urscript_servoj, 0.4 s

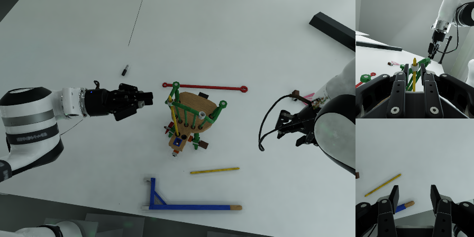R joints 9 -29 6 -139 3 111 34, 379 -285 243, -2 1 -100, -32 -95 0, 50. L joints -5 -20 -5 -155 -105 101 120, 418 126 299, 22 -98 2, -93 -20 30, 24. Camera 140 8 756, 45 5 -89, 14 -99 1
servoj([0.1628, -0.5112, 0.1046, -2.4345, 0.0534, 1.9344, 0.5877]) # right
rq_move(109) # right
servoj([-0.0839, -0.3448, -0.0790, -2.7028, -1.8336, 1.7566, 2.0950]) # left
rq_move(186) # left

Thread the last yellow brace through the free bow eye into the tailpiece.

servoj([0.1721, -0.4998, 0.2580, -2.5168, 0.1281, 2.0472, 0.9359]) # right
rq_move(110) # right
servoj([-0.0140, -0.5211, -0.0688, -2.6950, -1.5930, 1.8601, 1.7143]) # left
rq_move(169) # left
